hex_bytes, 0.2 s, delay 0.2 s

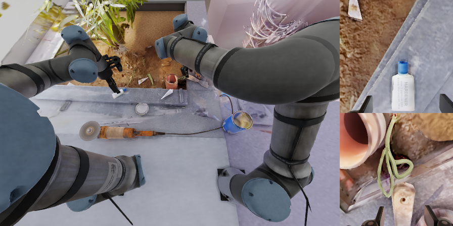R 124 607 543, 26 95 -15, 51 0 86, 56. L -334 551 392, 0 100 0, 51 0 -86, 87. Camera 648, -2 93 37, 100 2 0

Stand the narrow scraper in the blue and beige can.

8077FE84C80080080066980080080080080080000D
